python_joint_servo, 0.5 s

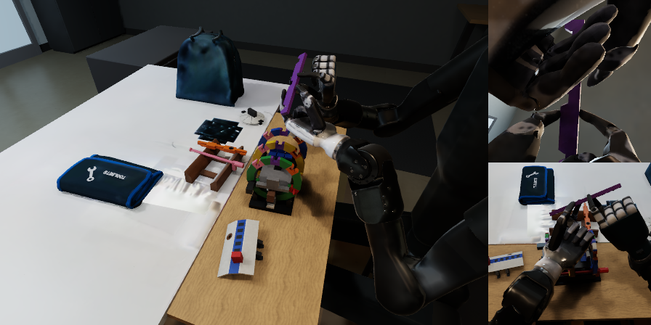R joints -32 -16 25 0 -103 4 -57, 427 -9 311, 76 52 40, -63 42 66, 20, tips 9 93 176, 9 134 187, -6 89 119, -24 94 123, -44 99 121. L joints -23 9 -31 -34 -92 -4 52, 427 22 296, 45 -36 82, 76 -33 -56, 36, tips -14 98 176, -12 156 180, 3 103 116, 23 104 115, 41 111 118. Camera 312 608 570, 28 -72 -63, -93 -36 0
right.servo_j([-0.559, -0.272, 0.432, -0.007, -1.798, 0.071, -0.987])
right.gripper.move(0.020)
right.move_thumb(0.009, 0.093, 0.176)
right.move_index(0.009, 0.134, 0.187)
right.move_middle(-0.006, 0.089, 0.119)
right.move_ring(-0.024, 0.094, 0.123)
right.move_little(-0.044, 0.099, 0.121)
left.servo_j([-0.410, 0.153, -0.542, -0.588, -1.599, -0.077, 0.907])
left.gripper.move(0.036)
left.move_thumb(-0.014, 0.098, 0.176)
left.move_index(-0.012, 0.156, 0.180)
left.move_middle(0.003, 0.103, 0.116)
left.move_ring(0.023, 0.104, 0.115)
left.move_little(0.041, 0.111, 0.118)

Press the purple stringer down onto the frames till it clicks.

right.gripper.move(0.000)
left.servo_j([-0.326, 0.190, -0.556, -0.595, -1.589, -0.072, 0.822])
left.gripper.move(0.041)
left.move_thumb(-0.014, 0.099, 0.176)
left.move_index(-0.012, 0.157, 0.180)
